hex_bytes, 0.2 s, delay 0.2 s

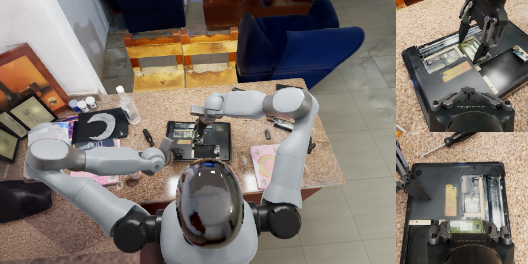R -48 1099 601, -35 94 2, 6 0 100, 66. L -103 1099 521, 33 78 53, 84 1 -54, 0. Camera 1139, -2 87 49, 100 2 0

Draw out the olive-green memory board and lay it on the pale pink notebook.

89B8027147FE8127FBC078067FE7C2800800800FFF
